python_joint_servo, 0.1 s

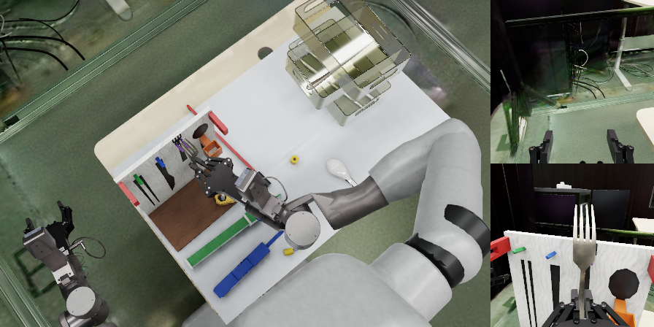R joints 28 51 -88 -118 31 -14 -61, 405 -80 266, 95 30 -5, 30 -95 2, 8. L joints -2 14 10 -77 -11 3 -1, 577 246 120, 95 -13 -27, -14 -99 -3, 70. Camera 109 34 1206, 23 -20 -95, -64 -77 0
right.servo_j([0.489, 0.888, -1.536, -2.061, 0.534, -0.246, -1.069])
right.gripper.move(0.008)
left.servo_j([-0.037, 0.238, 0.173, -1.343, -0.197, 0.055, -0.021])
left.gripper.move(0.070)

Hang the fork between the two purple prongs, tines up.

right.servo_j([0.493, 0.872, -1.520, -2.053, 0.556, -0.249, -1.075])
right.gripper.move(0.000)
